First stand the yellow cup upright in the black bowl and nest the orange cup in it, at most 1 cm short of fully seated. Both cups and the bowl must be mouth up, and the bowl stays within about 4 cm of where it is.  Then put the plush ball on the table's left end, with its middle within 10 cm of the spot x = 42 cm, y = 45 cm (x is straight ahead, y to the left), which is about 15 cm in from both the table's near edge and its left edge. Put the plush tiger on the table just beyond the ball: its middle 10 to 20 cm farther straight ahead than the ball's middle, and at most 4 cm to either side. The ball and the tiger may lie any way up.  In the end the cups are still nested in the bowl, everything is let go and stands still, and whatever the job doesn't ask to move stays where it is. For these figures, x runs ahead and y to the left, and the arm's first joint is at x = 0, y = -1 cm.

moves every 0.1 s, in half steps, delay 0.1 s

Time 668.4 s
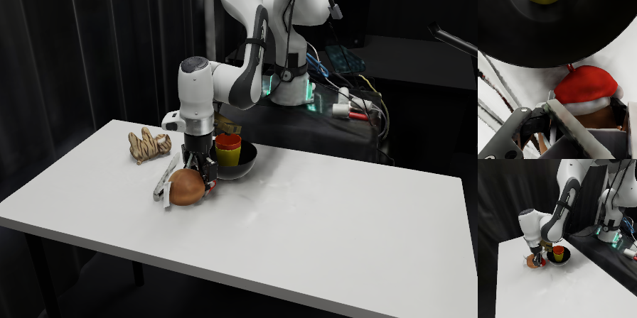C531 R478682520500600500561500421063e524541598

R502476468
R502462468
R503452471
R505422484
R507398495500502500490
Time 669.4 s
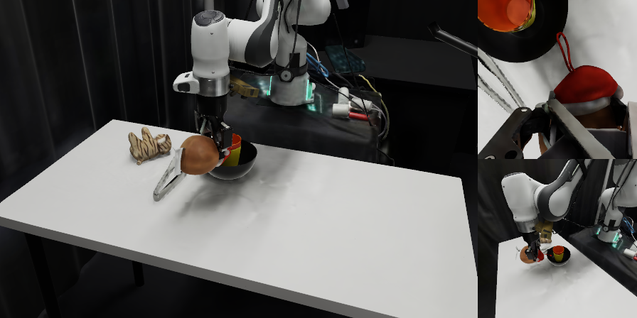C531 R491653515500600500558500419063e533528608

R568502511500506500490
R568502509499506502490
R569502510499506502490
R569504510500506500490
R568502509500506500490
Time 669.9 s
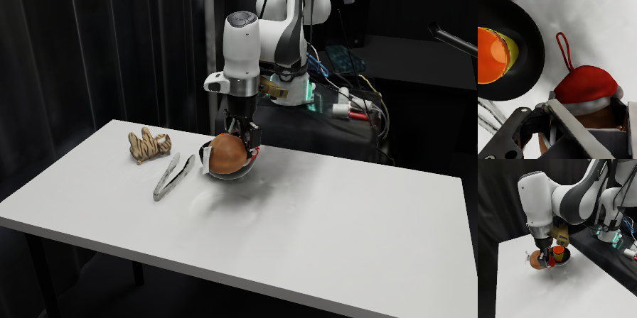C531 R509654518501600501554500416063e538524612

R568502509499506502490
R569502510499508502490
R569504510500508500490
R568504509500506500490
R568504509499506502490
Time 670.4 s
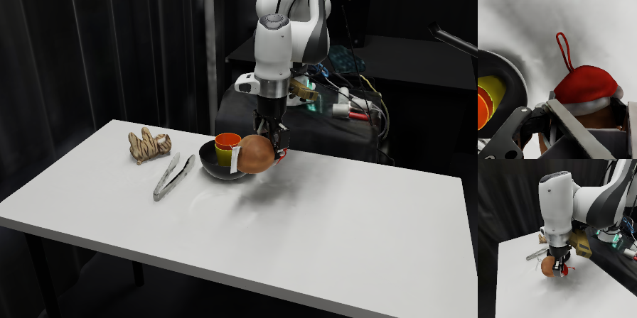C531 R528656520501600501548500412063e544522614

R569502510499506502490
R568502509500508500490
R566502507500508500490
R566504507498506499490
R569504510497506500490
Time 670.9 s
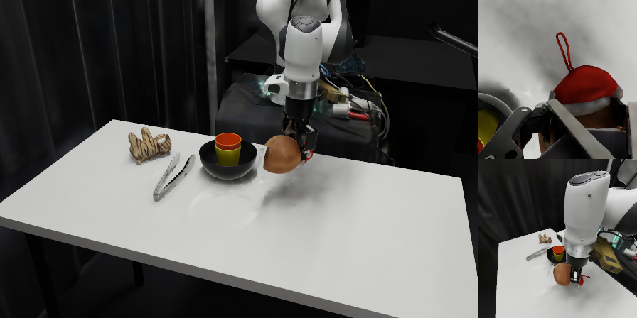C531 R548658522500600500542500409063e549521615

R568502511499508502490
R569502510500508500490
R569502507500506500490
R566504507500506500490
R569506507500508500490
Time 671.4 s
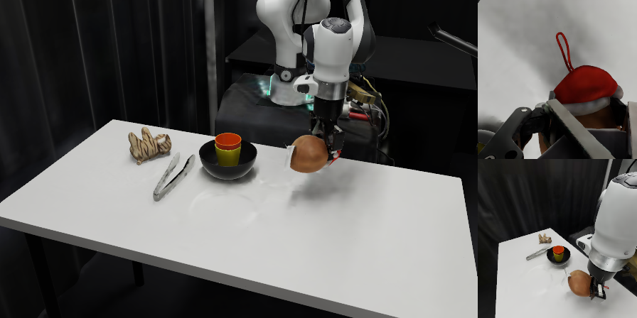C531 R566659525500600500536500407063e554520616

R569506507500508500490
R567506506500506500490
R567506506499506502490
R569508504499506502490
R567510506500506500490
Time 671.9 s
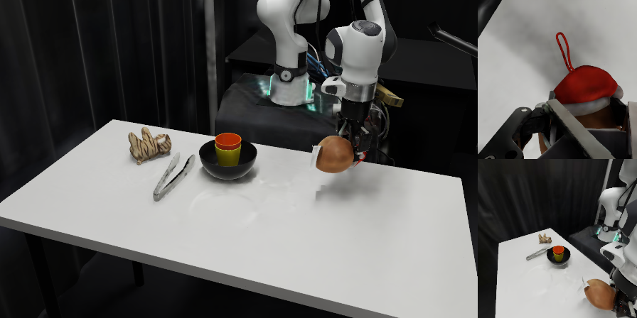C531 R584662527500600500531500405063e559522614

R566510504500506500490
R569510504500506500490
R572512507500506500490
R567512506500506500490
R564516503499506502490
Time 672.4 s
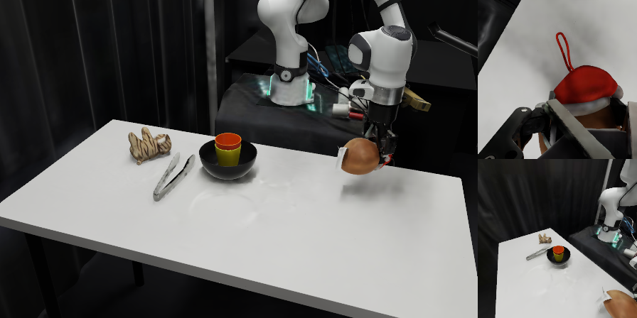C531 R601665530500600501526501403063e565524612

R566516504
R567520506500504500490
R564522503498506499490
R558528501
R552528503
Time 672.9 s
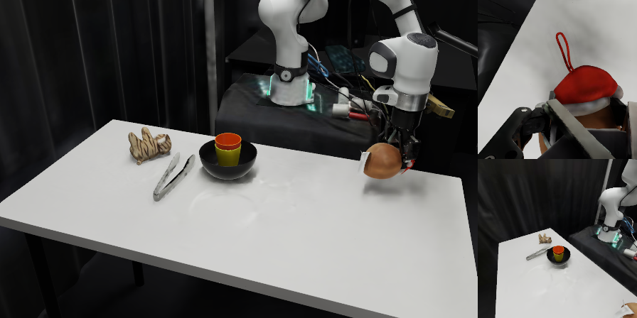C531 R617671532500600500522500403063e572529609

R536520501
R521518496
R517520498
R516524500
R514514499
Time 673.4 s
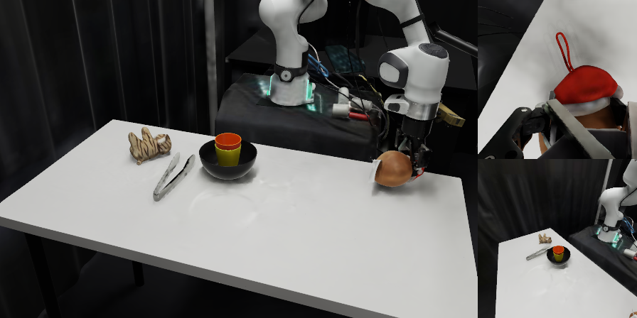C531 R624678533500600500522500403063e577533606

R505508497
R503508497
R503514497
R504514495
R503510497
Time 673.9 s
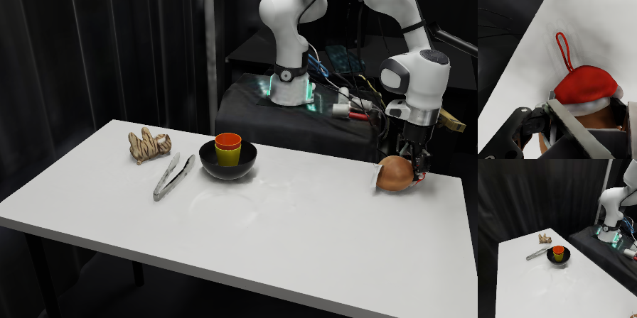C531 R625681533500600500522500403063e578535604

R500506497
R500502497500502500522
R500500497500502500522
R501500496500500500522
R500500497500500500515
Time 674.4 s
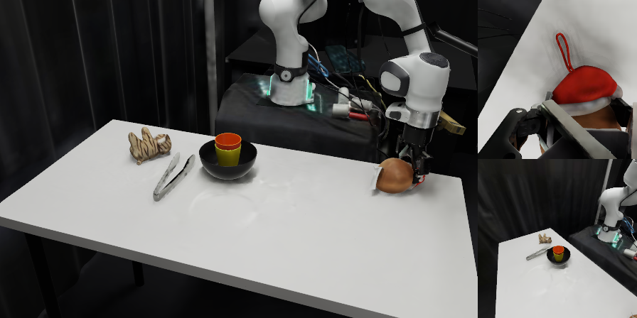C531 R625682532500600500522500402082e579536604

R500500497500500500506
hold
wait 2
R500488500
R500476500
R500450500
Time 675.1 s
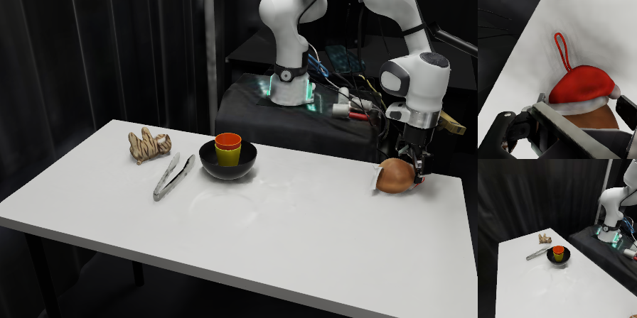C531 R625679532500600500522500402085e577533606

R499436502
R487418507
R477410510502498501500
R455432515
R439462518500496500500
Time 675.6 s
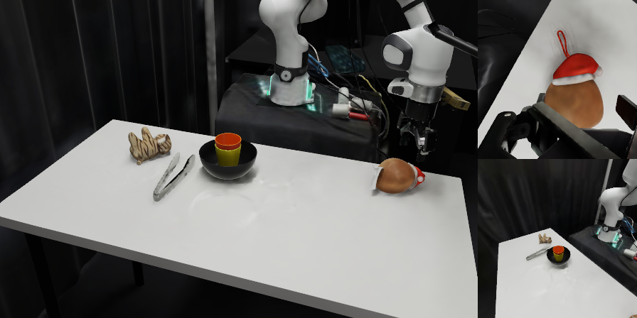C531 R619659533500600501523501403085e571525614

R430490520
R431490519498496499500
R434484518
R432488520500496500500
R431494521
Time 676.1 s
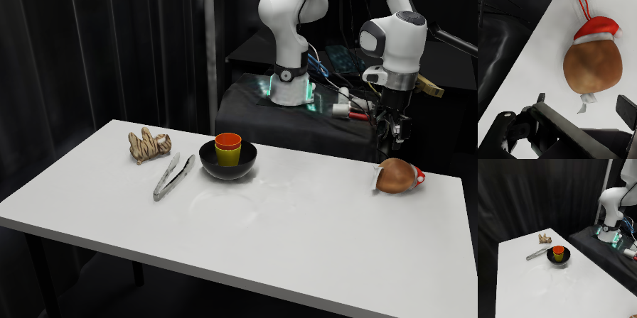C531 R603657538500600501526501403085e564519621

R432494520498496499500
R431494519498494499500
R431494519
R431496519500496500500
R431496519500494500500
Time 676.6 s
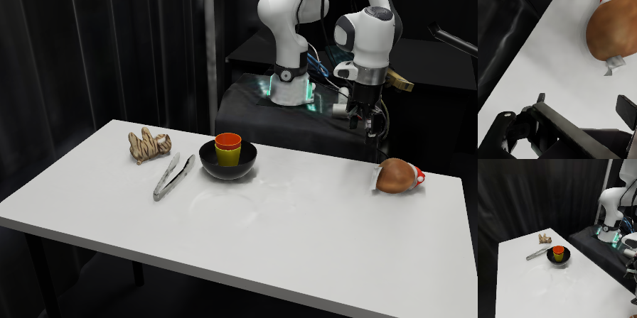C531 R585656542500600501530501404085e557515628

R430496520
R431496519497496500500
R431498519497494500500
R430498520499494502500
R430498520500494500500
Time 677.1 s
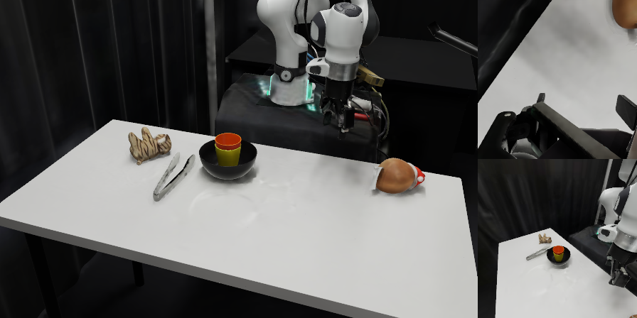C531 R565655547500600501534500406085e551512634

R431498519500494500500
R431500519498494499500
R431500519497494500500
R431498519499494502500
R431498519
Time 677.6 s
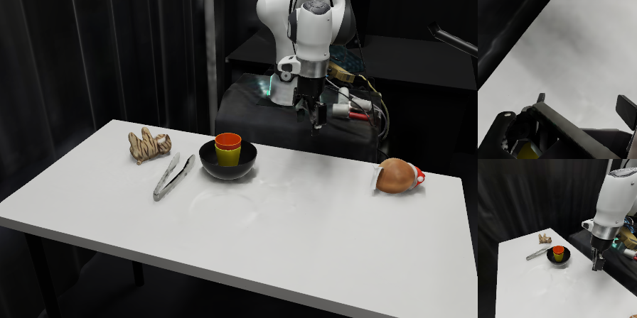C531 R549655552500600500539500408085e547511638

R431498519500494500500
R430500520500492500500
R431498521
R431498519499496502500
R431498519499494502500
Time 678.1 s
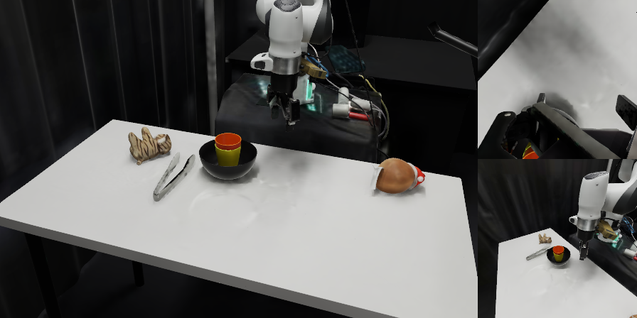C531 R531654556500600500543500410085e543511642

R431498519500494500500
R431498519500494500500
R431498519500494500500
R431498519500494500500
R431500519500494500500
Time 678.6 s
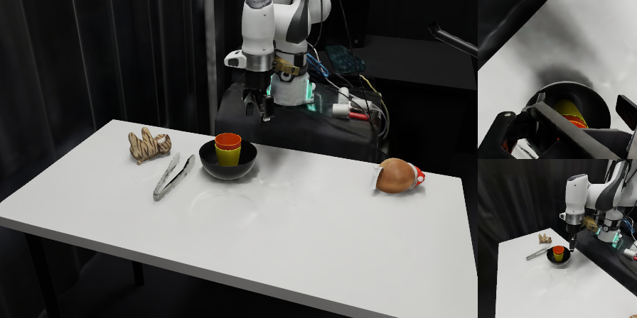C531 R513654561501600500547500412085e540511644

R431500519500494500500
R431500519500494500500
R431500519500494500500
R432500517
R432502517502496501500
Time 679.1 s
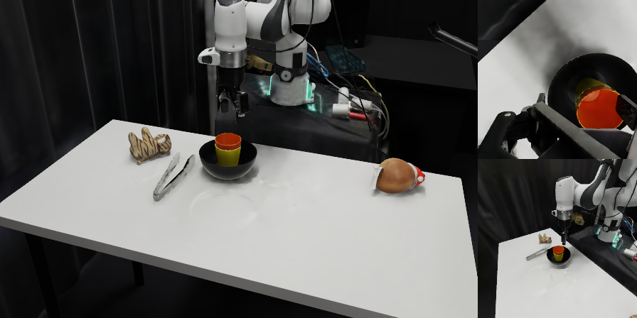C531 R494653566500600500552500414085e537511642

R432502517502494501500
R431502516500494500500
R432502517
R431502519500496500500
R432504517500494500500
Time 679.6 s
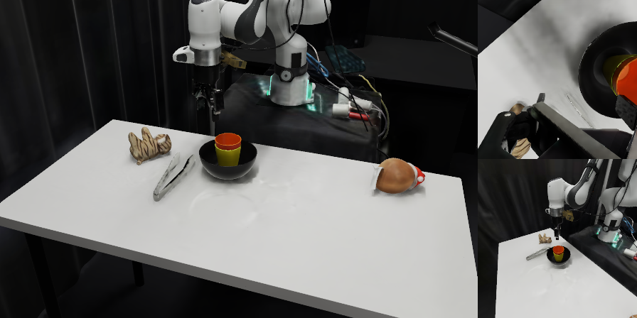C531 R477654570500600500555500417085e534513639

R431504516
R431506516500496500500
R432508517500494500500
R434510518
R435512517501496498500
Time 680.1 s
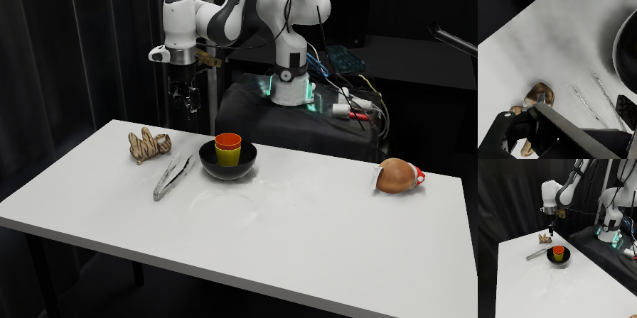C531 R458655576500600500559500419085e530516632

R439510515
R467506506
R472508506
R472512506500498500500
R462514508
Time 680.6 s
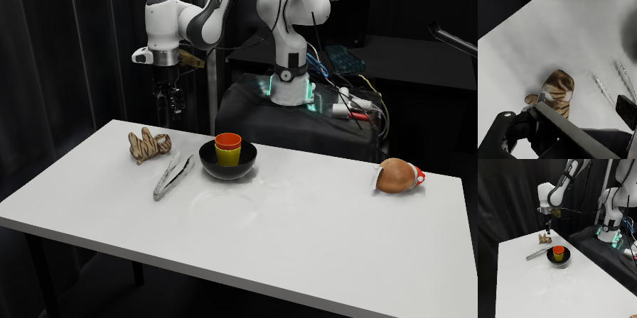C531 R449657578500600500560500420085e526518627

R478512505
R489508501
R487510503500498500500
R483514505
R486514501
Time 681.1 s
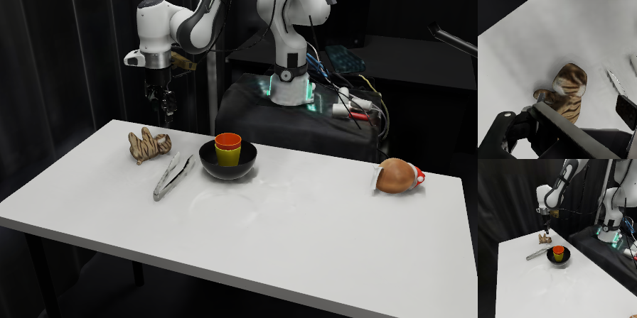C531 R444660579500600501561500421085e523521624

R493508499
R493508502
R494512501
R494516501
R496510499
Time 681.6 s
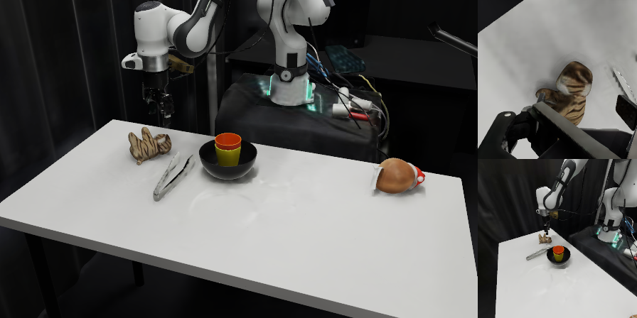C531 R442662579500600501561500421085e522522622

hold
hold
hold
hold
hold
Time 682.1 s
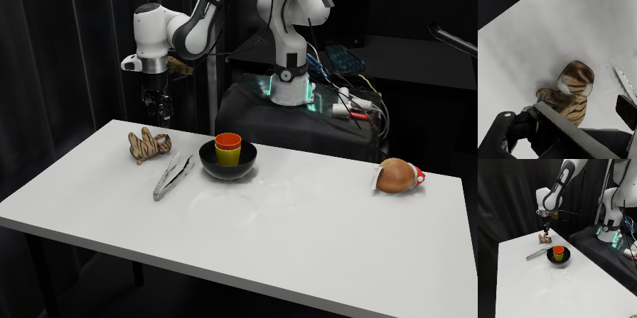C531 R442663579500600501561500421085e521523621

hold
R498518496500498500487
R496538489500496500487
R495554491500496500490
R495556493
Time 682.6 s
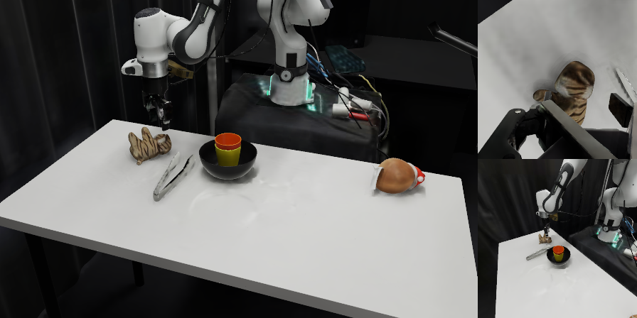C531 R442671578500600501563500422072e519526618

R497528497
R497524497
R498526496
R498536499
R496524499
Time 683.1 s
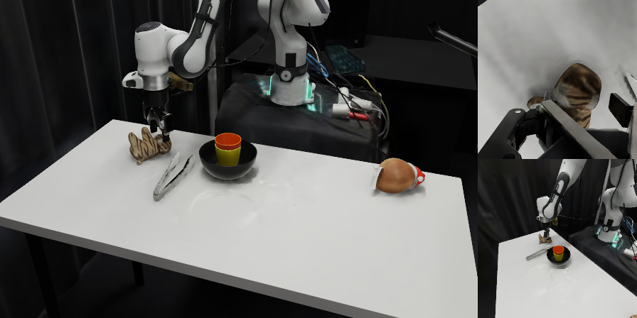C531 R442678578500600501563500422072e516530615

R498512496
R498510499
R500518500
R498520499
R497512497
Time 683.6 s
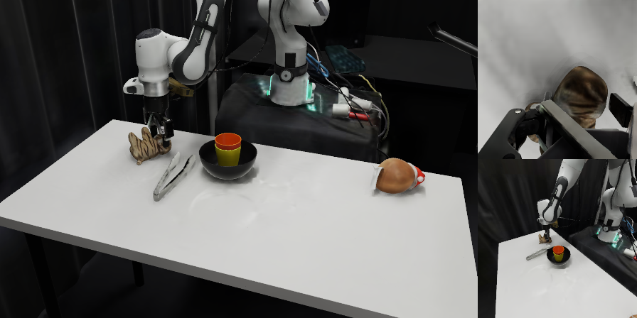C531 R442681578500600501563500422072e514532612

R497510497
R498510499
R498510499500500500460
R497506497499500502460
R497502497500502500460
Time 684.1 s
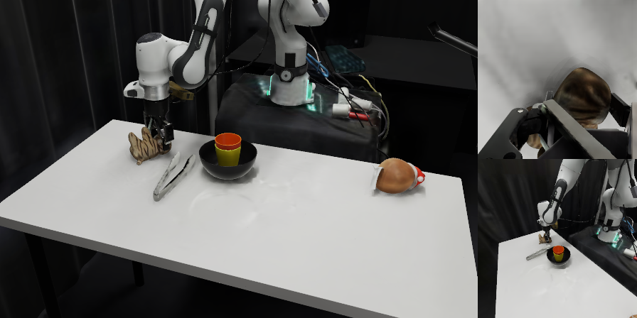C531 R442683578500600500563500422058e513534612

R500502500500500500460
R500502500500500500460
R500502500500500500460
R500502500500500500460
hold
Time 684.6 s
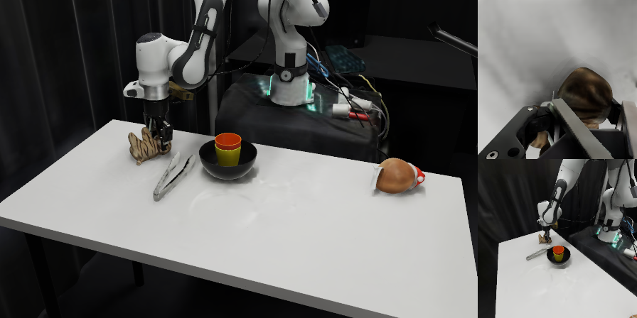C531 R442683578500600500563500422054e514532613

R500488500
R500474500
R504448498
R508432499
R525414492
R537406489
R549418483
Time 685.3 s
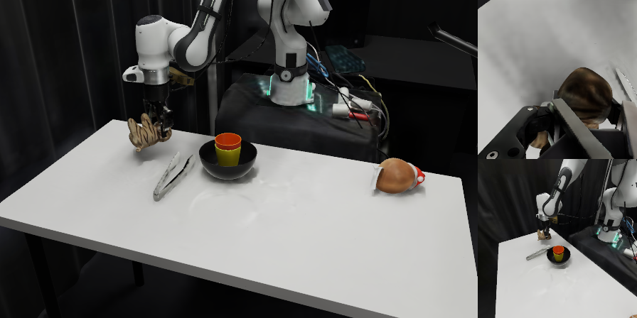C531 R447663574500600499563499422054e521524620

R550440486
R551462485
R556466478
R559464475
R559470478
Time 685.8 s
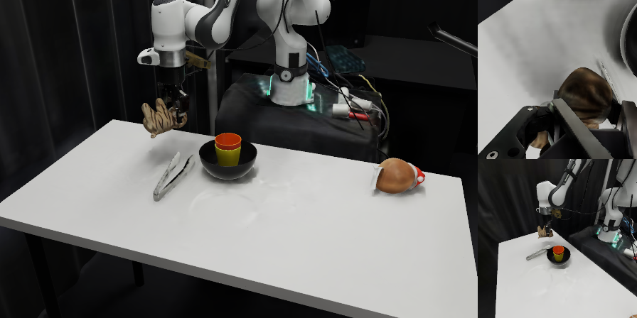C531 R459653569500600500563500422054e529517629

R562476478
R564480475
R565484473
R563488476
R564490475
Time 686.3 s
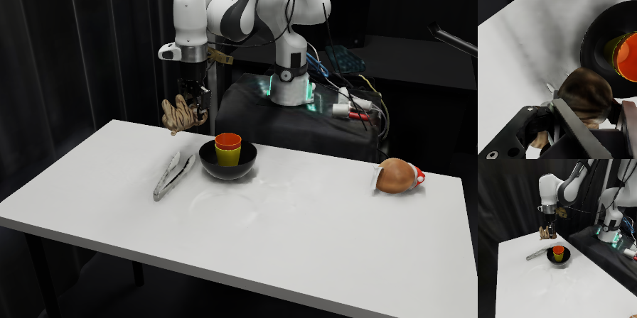C531 R477649561500600500563500422054e534513636

R564490472
R564492472
R564496475
R564498475
R564498475
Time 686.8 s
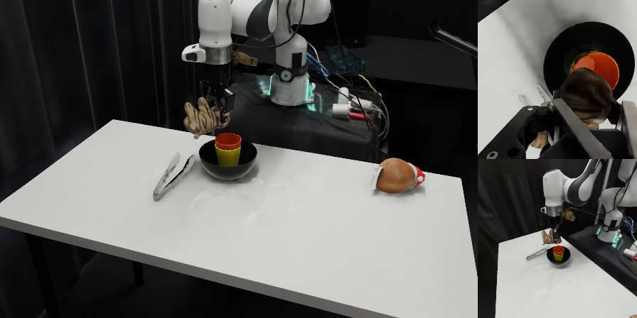C531 R492648554500600500563500422054e537513637

R563500474
R564502472
R564502472
R564502472
R562502471
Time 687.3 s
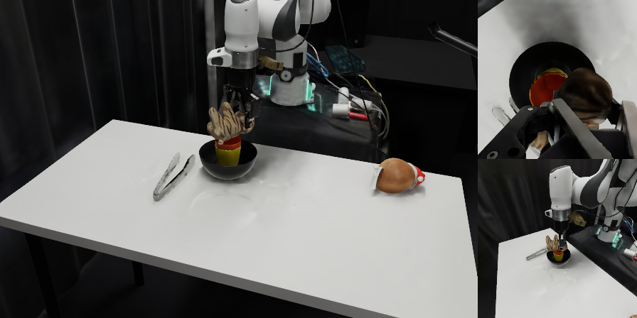C531 R511648546500600500563500422054e541513635

R562502471
R564502469
R564502469
R562502468
R562502471
